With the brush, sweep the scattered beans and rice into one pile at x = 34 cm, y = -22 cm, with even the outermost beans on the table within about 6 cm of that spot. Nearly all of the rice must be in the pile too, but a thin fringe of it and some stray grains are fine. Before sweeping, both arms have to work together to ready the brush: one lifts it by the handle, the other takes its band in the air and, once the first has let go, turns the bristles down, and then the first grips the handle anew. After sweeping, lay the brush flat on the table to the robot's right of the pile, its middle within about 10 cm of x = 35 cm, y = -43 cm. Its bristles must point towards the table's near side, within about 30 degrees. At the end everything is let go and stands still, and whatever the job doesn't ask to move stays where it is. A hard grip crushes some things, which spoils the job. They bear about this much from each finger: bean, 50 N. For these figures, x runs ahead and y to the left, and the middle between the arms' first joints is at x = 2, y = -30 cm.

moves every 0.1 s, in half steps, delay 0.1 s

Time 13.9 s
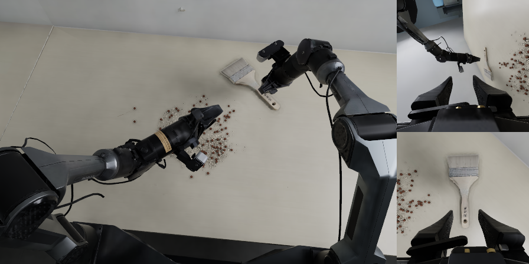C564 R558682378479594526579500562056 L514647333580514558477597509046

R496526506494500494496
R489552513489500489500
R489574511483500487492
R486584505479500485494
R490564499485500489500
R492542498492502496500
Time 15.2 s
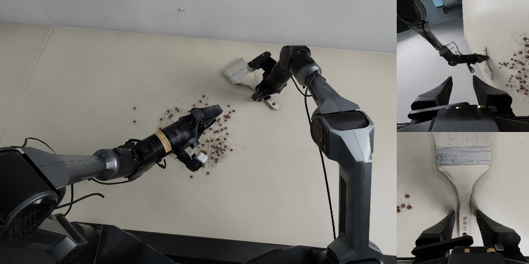C564 R557697380489598515578500563048 L514647333580514558477597509046

R496500502
hold
hold
hold
hold
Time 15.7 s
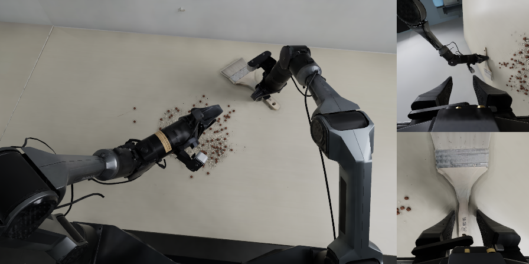C564 R557697381488598516578499562048 L514647333580514558477597509046

R500500498500500500460
R500500498500500500460
R500500498500500500468
R500500500500500500478
R500500500500500500478
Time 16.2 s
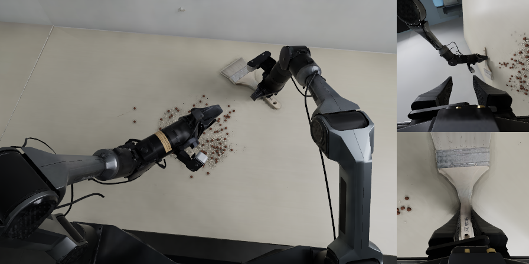C564 R557697381488598516578499562024 L514647333580514558477597509046

R500500500500500500478
R500486498 L500498500
R500472498 L500496500
R497434486502500504490 L500494500502500498500
R493396474504502508490 L500492500
R489380451505502512490 L500490500
R482382433505502514490 L500488500502500496500
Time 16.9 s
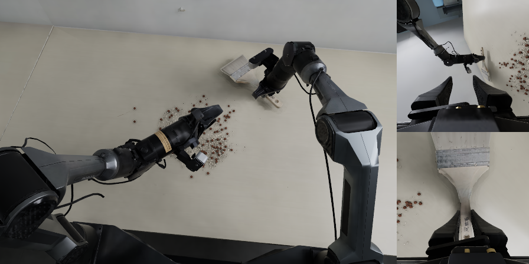C564 R556686376486598517579501562024 L514647333580514558477597509046

R481402415505504516490 L500486500
R477416407507504516490 L500484500
R475428402509504517490 L500486500
R474432400509504515490 L500488500
R470438398509502515490 L500492500
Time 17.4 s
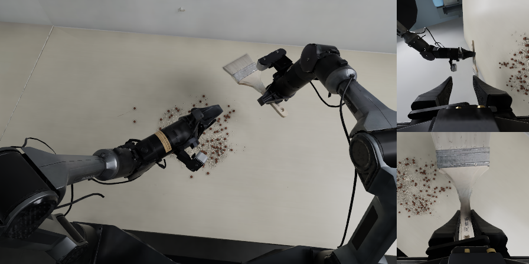C564 R553670355476595519581508558024 L514647333580514558477597509046

R470442396509502515490 L500494500
R470446394509504517490 L500496500502500498500
R470450392509504517490 L500500500
R470454392507502510490 L500504500500500502500
R472456392506502506490 L500506500
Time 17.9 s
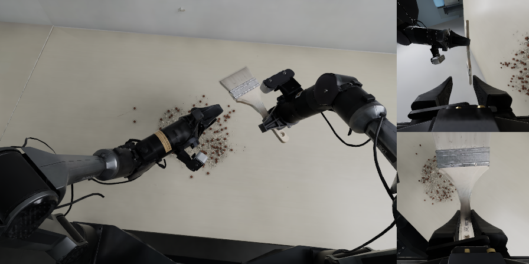C564 R547660331468592523581513558024 L514647333581513558477597510046

R480468431 L500504500
R492480469 L500504500
R500490496
R502494502
R502494502
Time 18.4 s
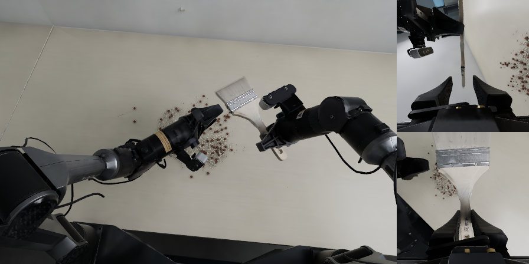C564 R544656322467591524581515557024 L514647333581513558477597510046

R502494502
R502494502
R500496502
hold
hold
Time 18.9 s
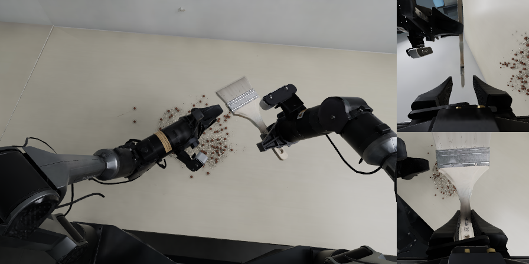C564 R544656322467591525581514557024 L514647333581513558477597510046

L519504513498500500493
L540506528498500500493
L556506537498498500489
L560506543500498500492
L546506535
L532506528
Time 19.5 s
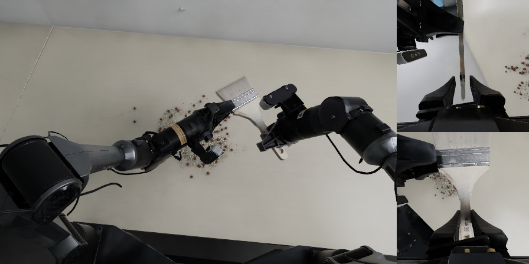C564 R544656323467591525581514557024 L524649339581514557477597510032

L517502515498498500468
L508500508498498500468
L502498504498498500483
L500502504498498500490
L498502504498498500490
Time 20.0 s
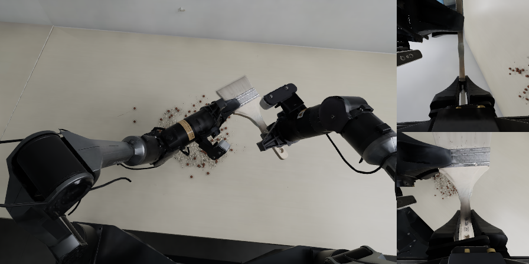C564 R544656323467591525581513557024 L526649340581513557477597509011

L500500504500498500490
hold
hold
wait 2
R500500498500500500530
R500500498500500500530
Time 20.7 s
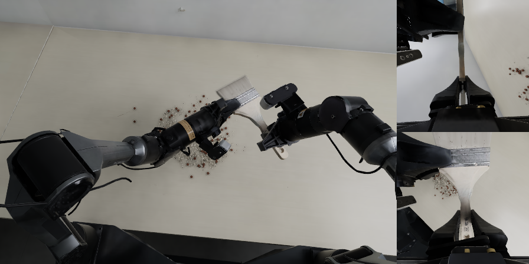C564 R545656323467591525581513557029 L526649341581514558477597509012

R500500498500500500524
R500502498500500500505 L500494498
L500490498
L500490498
L500492496
R511474491 L500492496
R521444483 L502492496
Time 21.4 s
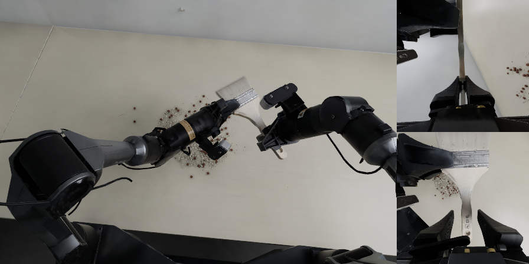C564 R545655322467591526581513558052 L526650341580515558476597509012

R534418472512502509500 L502498496477498481490
R546406469525504517500 L502502494452494465490
R542408474535506524500 L502504494435492452490
R531416480535504524500 L502508494429492450490
R519426491533504524500 L502510494427490448490
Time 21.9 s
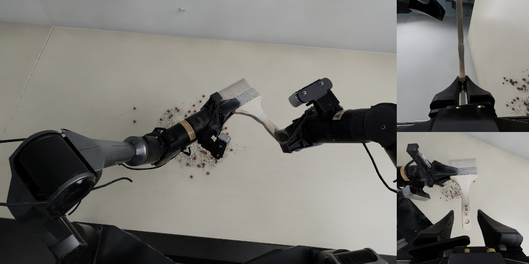C564 R552636317458580542581513557052 L527649341581513558499598480012

R512432501531502522500 L502514494425490450490
R501442514527502520500 L502518492423490450490
R492450528523502517500 L502520494423490450490
R482460543521504515500 L500522494423490450490
R477464557519506513500 L500522496423490450490
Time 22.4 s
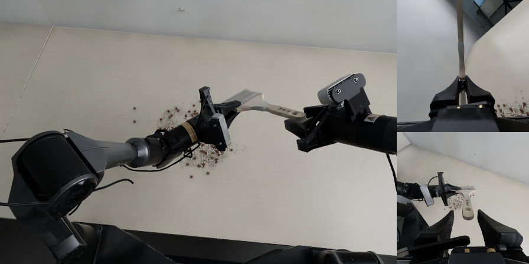C564 R551624319448565556580514558052 L528650340581512557534570437012

R466472572518506509500 L500522496423490450490
R457482582514504509500 L500520494423488450490
R451496589510504507500 L500520494425488450490
R447506593508504506500 L500520494425490450490
R464508566506504504500 L498518498448492467490
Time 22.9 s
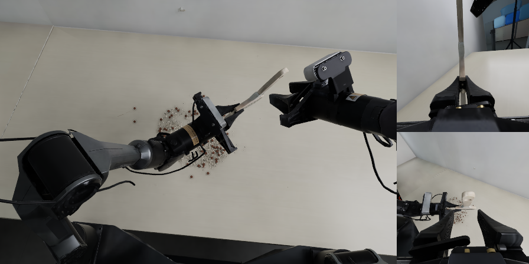C564 R542621334446557562580513558052 L528651339581512558556514418012

R484504539 L498516498471496484490
R495500518 L498514498490498497490
R499498512 L498514498
R501500512 L498514498
R501500512 L496514500
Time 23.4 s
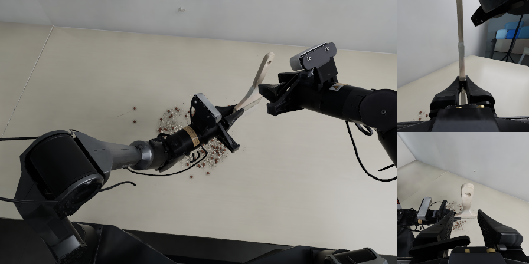C564 R540622337446555563581513558052 L529652339581513558558500419012

R501500510 L496512500
R502500506 L498508500
hold
hold
hold
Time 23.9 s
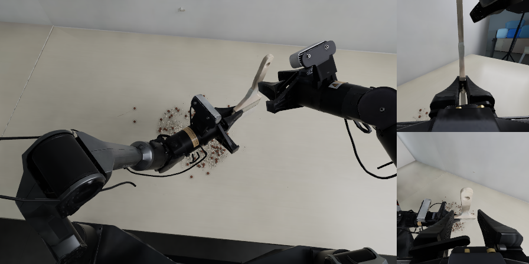C564 R540622339446555564581513557052 L528653339580514558558500419012

hold
R485518521500500500489
R470534540500500500489
R470536540500500500493
R476526531
R487510515502498498460
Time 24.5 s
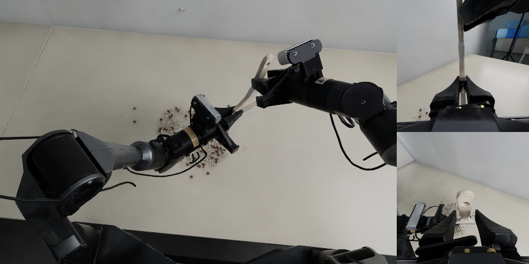C564 R536627345446556563581515556041 L528653339580514558558500419012

R494500506502498498460
R498498500502498498475
R500498500502498498478
R500498500502500498478
R500498500502500498478
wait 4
L500498498500500500526
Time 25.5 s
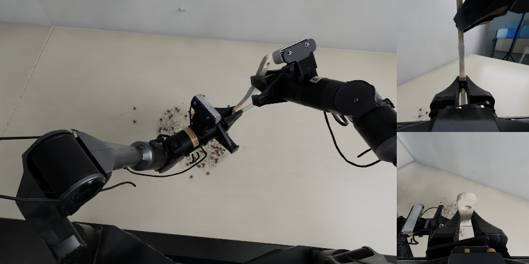C564 R535628345446555563581514557024 L528653339580514558559500419012

L500498498500500500526
L500500500500500500518
hold
hold
hold
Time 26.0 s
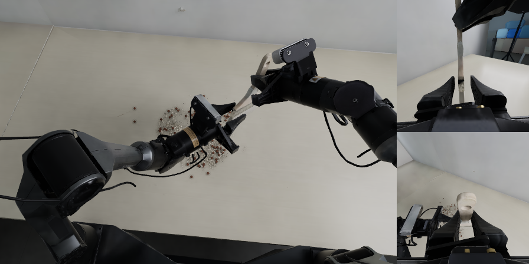C564 R535627346447555564581513557024 L528653339580514558559500419036

hold
L471496478
L442492459
R490522539498524496490 L410468495502488498500
R488524543498526496490 L433466514504488496500
R488534563496538496490 L425450552506478494500
R490530568500536496490 L450468537504484498500
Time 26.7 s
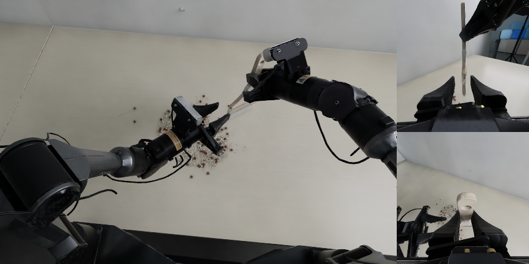C564 R533631350455558568587512547024 L516648338576512564564500423036

R490536574498542494490 L419470552502474500500
R486536573500542496490 L438488535500482504500
R481548583498550494490 L409484553498472504500
R484538571502542496490 L434490536498480504500
R485556585500556492490 L405484545498472504500
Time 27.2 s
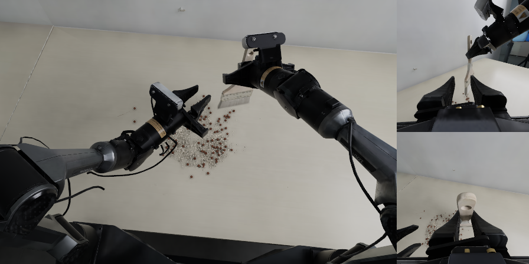C564 R529640365481561577598507519024 L502642348566510575575500434036

R484576599499568488490 L379478551498464504500
R491582590497568488490 L349474556498456504500
R496578564497558488490 L335474551496452504500
R504562528498536492490 L332478537496450504500
R508546508500520496490 L328480524496450504500
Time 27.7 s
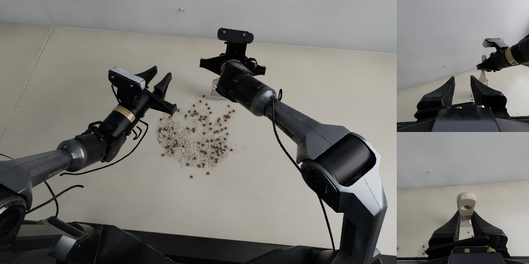C564 R525656380515563576598500481024 L474636358542510590591501458036

R506524492502508498490 L327482510494450502500
R503508484 L326484500494450502500
R500508466 L329488484494450500500
R495510448 L327490472494450500500
R490510423498502498490 L332492456492450500500
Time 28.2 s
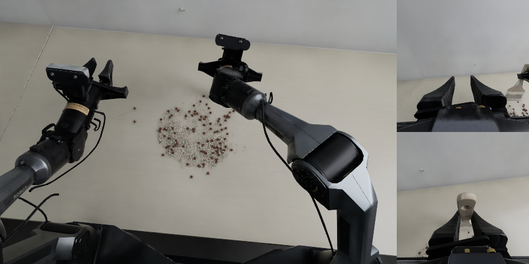C564 R525658377517562577598500479024 L438630358508511599600500492036

R485510405 L335494445492448498500
R484510395496504500490 L344498429492448498500
R486510391496506498490 L348502417492446496500
R490510391496506498490 L401506440492464498500
R490510391496506498490 L452508467494482498500
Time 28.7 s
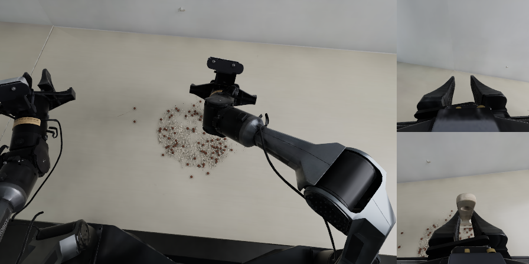C564 R519658357515563576598501480024 L406628345472514595596498528036

R498510422 L487510489496494500500
R505508450 L494508494
R511486479 L496508496
R515466491 L498506498
R514468495 L498504498
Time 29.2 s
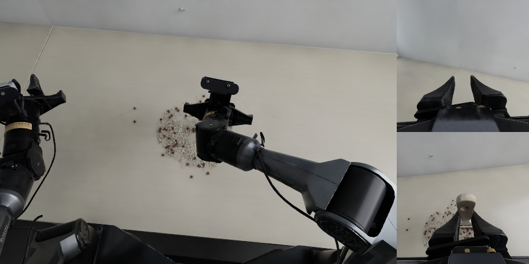C564 R517657347516565575598500479024 L405629344470515594595499530036

R510474499
R510486499
R508492500
R508492500
R508492500
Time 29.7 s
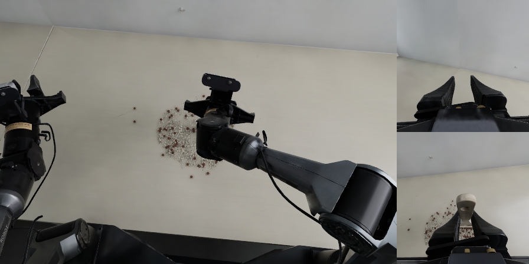C564 R517655346517565575598500478024 L405629344470516594595499530036

R508492500
R504494500
R502496500
hold
hold
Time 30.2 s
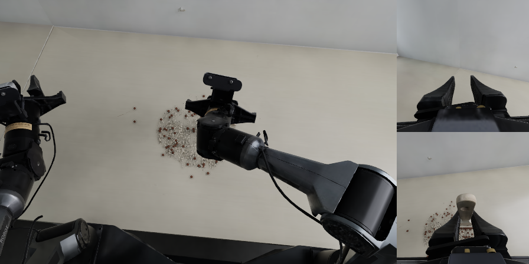C564 R518654346518564575597500477024 L405629344470516594595499530036

hold
R489488547502500500490
R477476595
R470480633504500498490
R470498643502502496490
R470516643
R470528641500502496490
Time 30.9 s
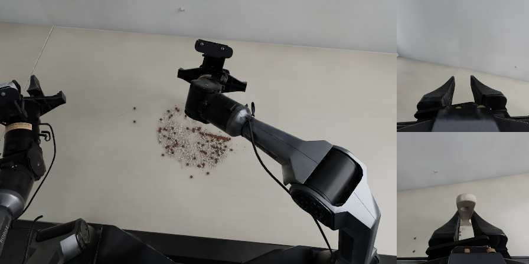C564 R512648371518561577597502476024 L405629344470516594595499530036

R476540611
R483548581
R490554539
R493554514
R492538496
